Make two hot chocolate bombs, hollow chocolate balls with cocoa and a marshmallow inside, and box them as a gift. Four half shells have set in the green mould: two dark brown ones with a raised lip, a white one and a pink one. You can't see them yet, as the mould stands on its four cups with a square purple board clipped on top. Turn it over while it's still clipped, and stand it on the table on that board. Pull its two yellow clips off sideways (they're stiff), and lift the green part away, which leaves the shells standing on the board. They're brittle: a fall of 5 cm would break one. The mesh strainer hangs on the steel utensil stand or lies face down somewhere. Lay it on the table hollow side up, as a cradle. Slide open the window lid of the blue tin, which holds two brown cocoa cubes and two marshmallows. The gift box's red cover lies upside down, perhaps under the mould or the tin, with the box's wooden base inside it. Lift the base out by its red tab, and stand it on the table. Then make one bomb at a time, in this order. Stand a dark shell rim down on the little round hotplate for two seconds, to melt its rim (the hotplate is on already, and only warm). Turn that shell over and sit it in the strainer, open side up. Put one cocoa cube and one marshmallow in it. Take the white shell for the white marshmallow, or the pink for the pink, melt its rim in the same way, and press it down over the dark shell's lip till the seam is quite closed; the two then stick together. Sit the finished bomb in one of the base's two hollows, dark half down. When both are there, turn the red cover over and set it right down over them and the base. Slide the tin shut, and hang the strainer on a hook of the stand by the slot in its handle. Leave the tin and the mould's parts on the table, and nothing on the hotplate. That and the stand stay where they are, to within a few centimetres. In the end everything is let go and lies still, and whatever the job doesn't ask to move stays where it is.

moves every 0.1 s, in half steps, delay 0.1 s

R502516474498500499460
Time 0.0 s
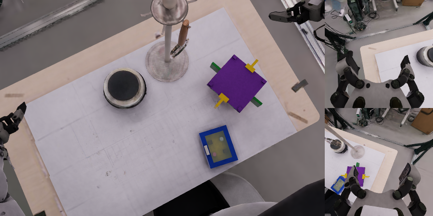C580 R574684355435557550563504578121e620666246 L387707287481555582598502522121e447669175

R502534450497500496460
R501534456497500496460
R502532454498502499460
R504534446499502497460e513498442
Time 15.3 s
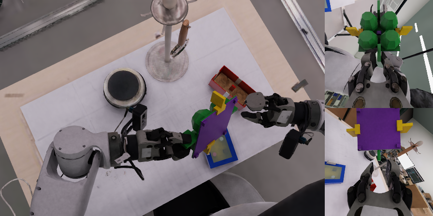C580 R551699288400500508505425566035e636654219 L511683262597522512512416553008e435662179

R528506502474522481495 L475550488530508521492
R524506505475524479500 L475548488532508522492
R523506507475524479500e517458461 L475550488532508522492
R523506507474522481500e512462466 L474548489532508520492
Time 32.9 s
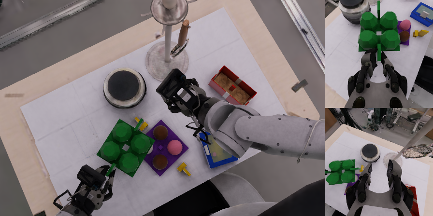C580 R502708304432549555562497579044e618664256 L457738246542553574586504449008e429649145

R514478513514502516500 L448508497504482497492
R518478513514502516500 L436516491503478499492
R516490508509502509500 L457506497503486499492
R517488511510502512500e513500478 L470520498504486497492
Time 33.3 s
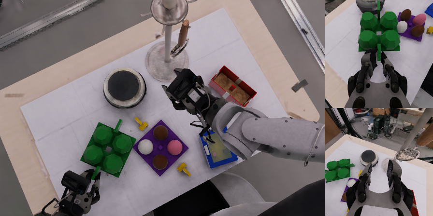C580 R504703307428536559563497578044e622663253 L445742243532554578591504460008e430649143

R517476515515502519500 L463536502504482497492e529530505
R520482514514504516500 L466538501504482497492
R522478515515504519500 L487530505504490497492
R525468521521502526500 L501532507
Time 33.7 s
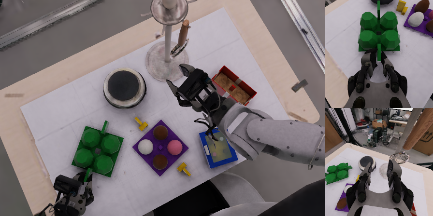C580 R507697309425519564564497577044e624662249 L438750241523553581595504470008e433653144

R528466525523504527500 L505520512
R529468523523506525500 L507516508
R525466521523504527500 L508516497498500499526
R526468524523504527500 L509516491498502499526
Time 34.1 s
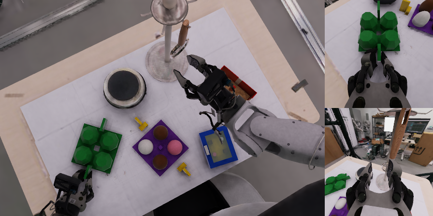C580 R511690313425495566566497575044e625662246 L438752244523550583596504471008e435656147

R527466527523504527500 L508516488496502500521
R525464526522504528500 L500518487495500502506
R524462528524506529500 L498518486495498502500
R523462527524506529500 L497518488495498502500
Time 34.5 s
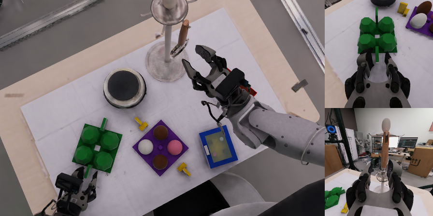C580 R516681318431465564568498573044e621666244 L439752245524549584595504470031e436657148

R514480518513502515500 L496502480493500501500
R505496509 L493488472493500501500
Re497504492 L494476471
Re497504492 L502468487
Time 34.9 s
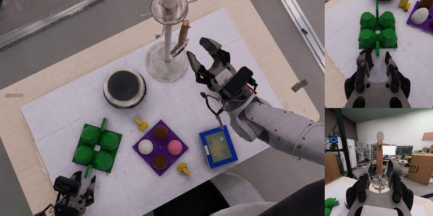C580 R518677321436454561569499572044e618668244 L437751240523553582595504470033e434654145

L503468499
L503474499
L503476499
L502476501
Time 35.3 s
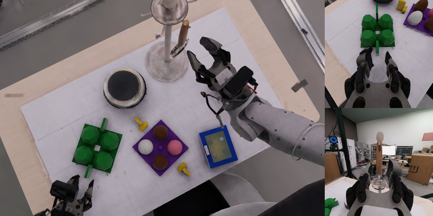C580 R518677321436454561569499572044e617668243 L437748238523553581595504470033e432651142

L502478501
L504478502
L504482502
L505486504
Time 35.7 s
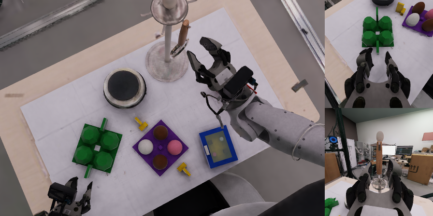C580 R518677321436454561569499572044e617668243 L437745237523553581595504470033e431648140

L504490506
L505490507
L505490509
L505492509
L503492508
L503492508
L505492507
L505490507
L505490509
L505490509
L505492509
L505492509
R484502514501502503500 L503492508
R467504526503504504500 L503492508
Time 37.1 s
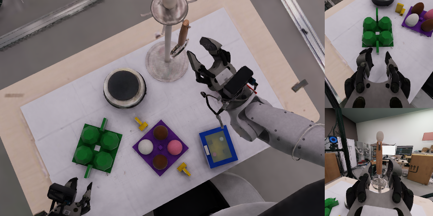C580 R518677322436454562570499572044e616669243 L437744237523553581595504470033e431648139

R464490527 L505492507
R470480525 L505490507
R480482519 L505490509
R485486513 L505490509
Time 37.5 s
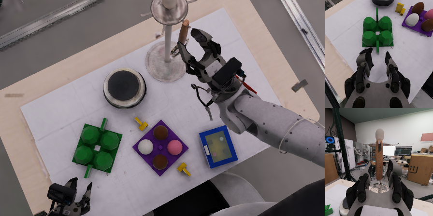C580 R512676327438453562571499570044e610671246 L437744236523553581595504470033e431648139

R490492506500500500460 L505492509
R495496502500500500460 L505492509
R498496499502500501470 L505490509
R498496499502500501477 L505492507
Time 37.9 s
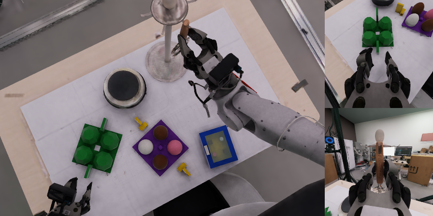C580 R511675328438453562571499570023e609671247 L437744237523553581595504470033e431648139

R498498499499500502477 L505492507
R498498499499500502477 L505492507
R498486499 L505492507
R498476499 L505492507
R510480489 L504492506
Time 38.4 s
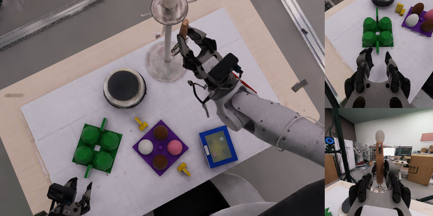C580 R510674328438453562571500570023e610671247 L437744237523553582595504470033e431648139

R522492482 L502494505
R524500478 L503498504
R522498482
R519496485
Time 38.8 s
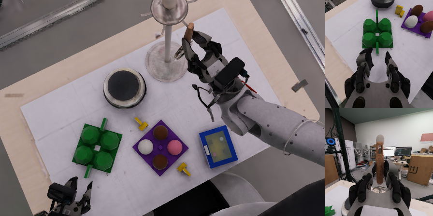C580 R514672325438453562571500570023e613670245 L437743237524552582595503470033e431648139

R515498487
R512498488
R512498490
R513496491
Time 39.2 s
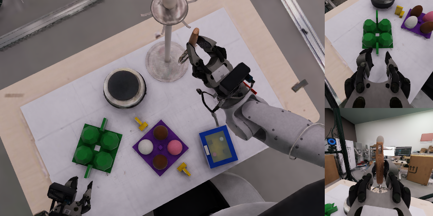C580 R516673322438453562571500570023e616669243 L437743237524552582595503470033e431648139

R513496491
R509496495
R504496497
R502496501
